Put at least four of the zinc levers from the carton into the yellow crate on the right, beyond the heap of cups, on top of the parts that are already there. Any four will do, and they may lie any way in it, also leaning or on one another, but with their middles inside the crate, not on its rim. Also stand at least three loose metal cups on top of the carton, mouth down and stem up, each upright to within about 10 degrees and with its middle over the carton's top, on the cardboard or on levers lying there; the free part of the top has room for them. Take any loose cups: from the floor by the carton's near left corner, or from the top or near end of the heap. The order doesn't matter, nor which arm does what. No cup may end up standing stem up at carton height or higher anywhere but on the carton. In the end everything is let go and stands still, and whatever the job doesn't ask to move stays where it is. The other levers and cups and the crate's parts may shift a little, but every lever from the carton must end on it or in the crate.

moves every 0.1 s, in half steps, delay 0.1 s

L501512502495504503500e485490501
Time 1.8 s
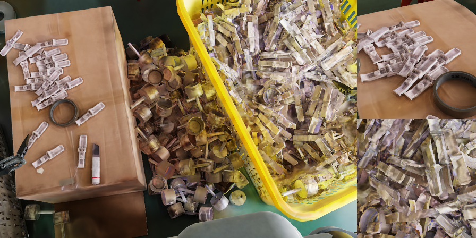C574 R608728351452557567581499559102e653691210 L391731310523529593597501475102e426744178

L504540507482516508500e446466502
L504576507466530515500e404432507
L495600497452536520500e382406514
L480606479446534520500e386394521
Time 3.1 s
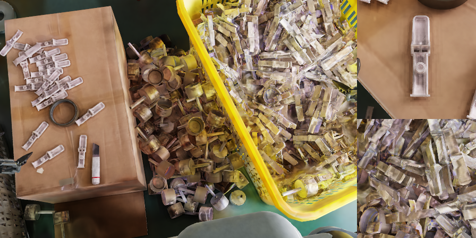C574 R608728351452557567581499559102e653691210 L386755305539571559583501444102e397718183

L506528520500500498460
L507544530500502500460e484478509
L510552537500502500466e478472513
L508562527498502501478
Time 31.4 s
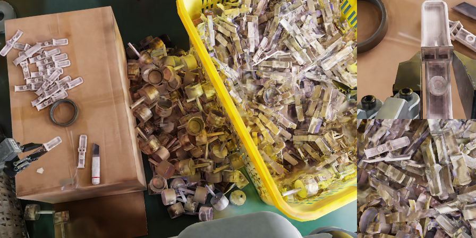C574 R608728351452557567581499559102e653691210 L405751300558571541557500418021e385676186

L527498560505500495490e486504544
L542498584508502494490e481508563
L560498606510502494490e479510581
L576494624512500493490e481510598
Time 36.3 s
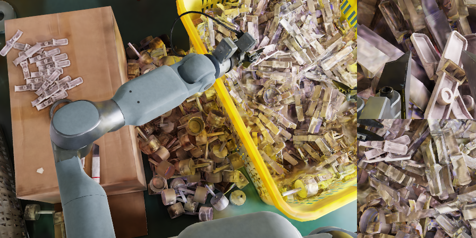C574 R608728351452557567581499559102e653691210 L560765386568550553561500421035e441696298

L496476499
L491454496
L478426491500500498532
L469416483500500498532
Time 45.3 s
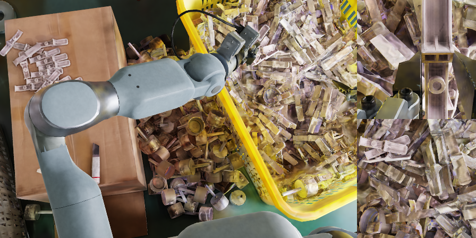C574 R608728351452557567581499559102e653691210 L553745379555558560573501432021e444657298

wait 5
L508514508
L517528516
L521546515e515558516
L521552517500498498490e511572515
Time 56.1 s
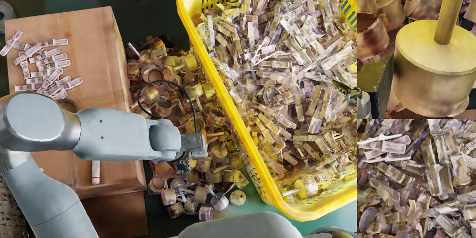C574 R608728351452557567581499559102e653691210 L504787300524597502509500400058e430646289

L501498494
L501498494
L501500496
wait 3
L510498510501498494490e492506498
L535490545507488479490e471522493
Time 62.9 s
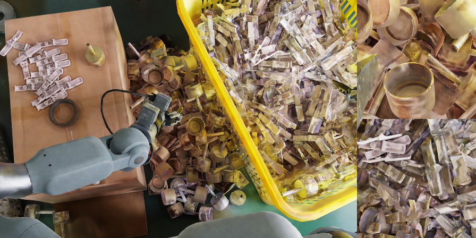C574 R608728351452557567581499559102e653691210 L496784340534573560586501450080e396689266

L675562345468546507500e587570569
L632536374476536505500e571556547
L577518425485520501500e543534526
L529506472494508499500e517514508
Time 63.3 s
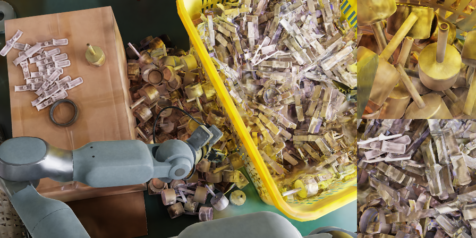C574 R608728351452557567581499559102e653691210 L528794312544584532568492427080e412701280

L505504495
hold
hold
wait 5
L500516502500498502460
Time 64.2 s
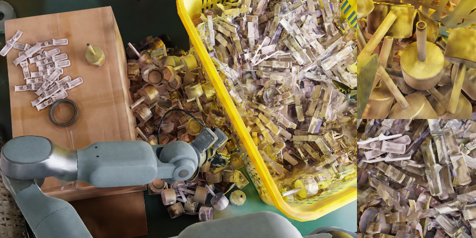C574 R608728351452557567581499559102e653691210 L530795310545584529566490426080e414703281

L499534506500496502460
L500552508500496502464
L500562508498496501483e525508516
L506560510498496501493e530506519
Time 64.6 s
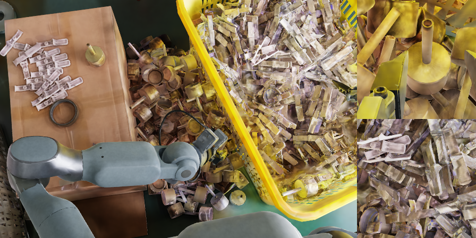C574 R608728351452557567581499559102e653691210 L531802312544585530568491427037e416706281

L505554515
L511546515
L514544511
L510530510
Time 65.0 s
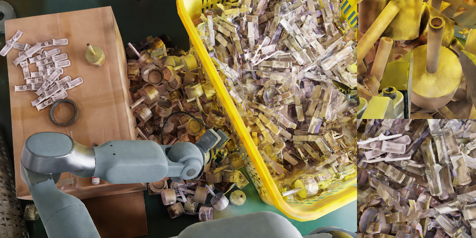C574 R608728351452557567581499559102e653691210 L534812314543585530569491428033e422709284

L504520507
L501510504500498500468
L500504500500500500468
L498502500500500500480
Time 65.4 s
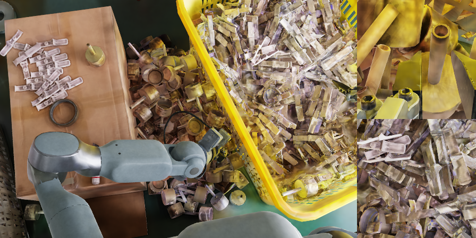C574 R608728351452557567581499559102e653691210 L535815315543585530569491428016e424711285

L498502500500500500491
L498502500500500500491
L498502500500500500491
L494484499
L488466497
L482434498
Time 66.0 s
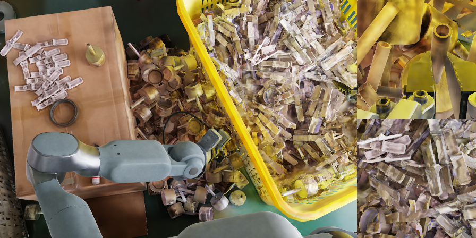C574 R608728351452557567581499559102e653691210 L534814315543585530569490428010e423709285

L482410500e466438505
L481390504e464422504
L476382505
L485378505
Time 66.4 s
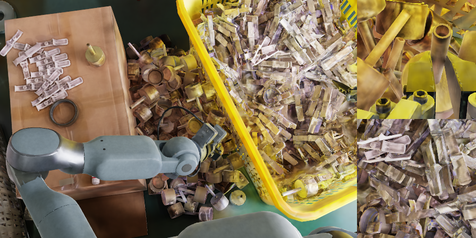C574 R608728351452557567581499559102e653691210 L529797314542586529569490429010e417698284

L495376503
L503374503e488406506
L503374505e495396505
L502380509506502501491
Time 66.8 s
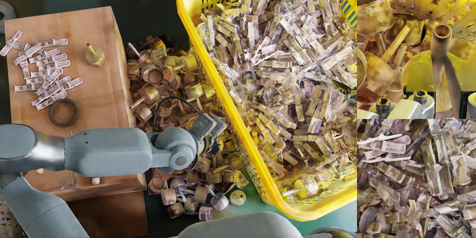C574 R608728351452557567581499559102e653691210 L527774314543586529570489429010e411683284

L503388507
L504414507e501422494
L503440507e503428495
L500472502
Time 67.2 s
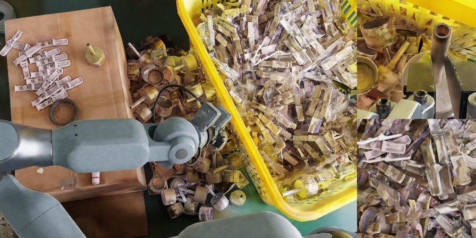C574 R608728351452557567581499559102e653691210 L527755315543585530569490429010e411668283

L500490500
hold
hold
L502496500
L502496500
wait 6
L483498521504492499491e488502491
L432494575513470497491e461508466
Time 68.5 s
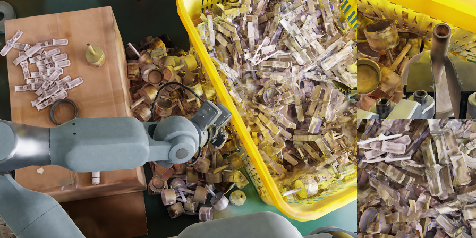C574 R608728351452557567581499559102e653691210 L527753315543585531570491429010e410664281

L354490637524444495491e429512432
L278486660530424497491e409518403
L220484645531410499491e408522382
L193484602531408499491e418524374
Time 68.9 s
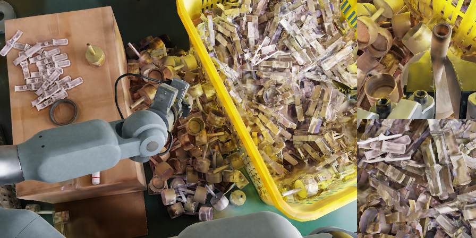C574 R608728351452557567581499559102e653691210 L494749342525575562593499464010e397666267

L205492549524418501491e434522376
L256498507518434502491e454518397
L348500492510458500491e474512434
L441504490502484500491e490506473
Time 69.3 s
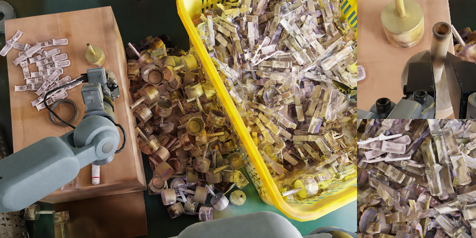C574 R608728351452557567581499559102e653691210 L442746352486562577599501517010e385670245

L488502497
hold
L497502497
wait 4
L500516500
L500532500
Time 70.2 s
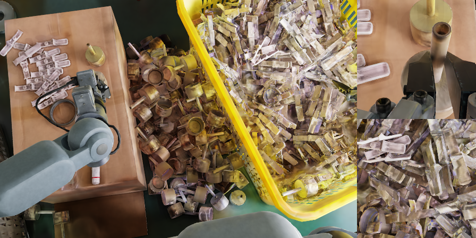C574 R608728351452557567581499559102e653691210 L438747351483561577598501521010e384671242

L499548498
L499552498
L499544498
L500534498
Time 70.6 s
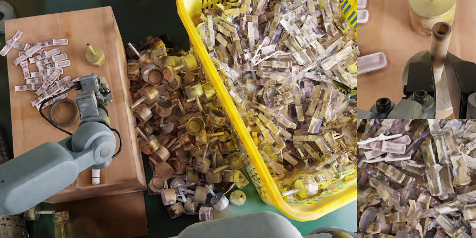C574 R608728351452557567581499559102e653691210 L437755351483561577598501521010e384673245

L500520502
L500514500
L500508500500498500524
L500506500500498500524
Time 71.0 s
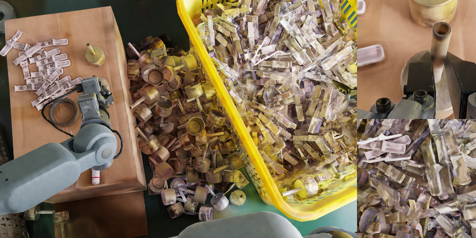C574 R608728351452557567581499559102e653691210 L437758351483561577598501521012e384674246

L500506498500500500519
L498504500500500500505
L499506498
L500504498
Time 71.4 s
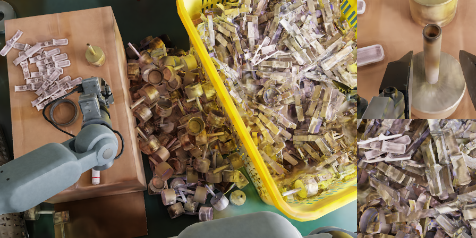C574 R608728351452557567581499559102e653691210 L437758351482561577598501522032e385674246

hold
L502490490
L504476481
L510456467500500500535
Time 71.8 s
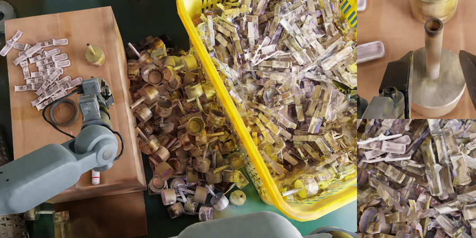C574 R608728351452557567581499559102e653691210 L437758350482561577598501522033e384674245

L513444460500500500535
L517438455502502499524
L518438451502502499507
L515454460
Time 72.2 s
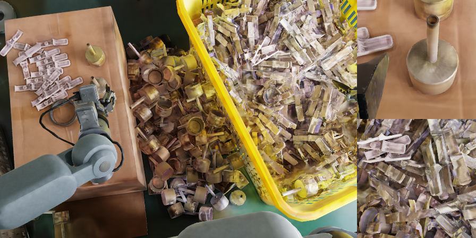C574 R608728351452557567581499559102e653691210 L439748341482562577597501522067e382672238

L514466476
L505482489
L503490497
L500494500
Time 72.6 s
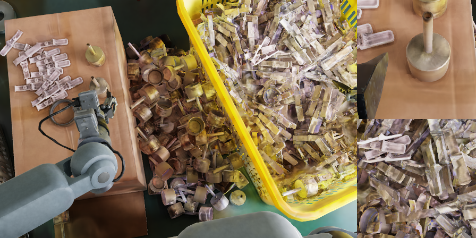C574 R608728351452557567581499559102e653691210 L441743336483562577598500522067e381671234

L500496500
L500496502
L500496502
L500496502
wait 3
L509504504500504502500e501500506
L531514515501514504500e505502522
